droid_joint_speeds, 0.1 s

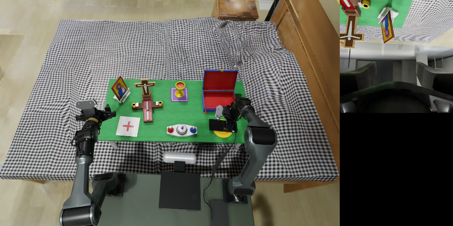R joints -1 112 -70 3 50 -81, 369 -296 334, 7 2 -100, -98 20 -7, 85. L joints 11 54 -40 -1 24 2, 294 350 558, 84 14 -53, -17 99 -1, 71. Camera -138 21 1347, 47 1 -88, 5 -100 2

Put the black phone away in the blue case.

[0.10, 0.20, -0.18, -0.07, 0.07, -0.19, 0.00, 0.23, 0.06, 0.01, 0.06, 0.22, -0.03, 0.17]
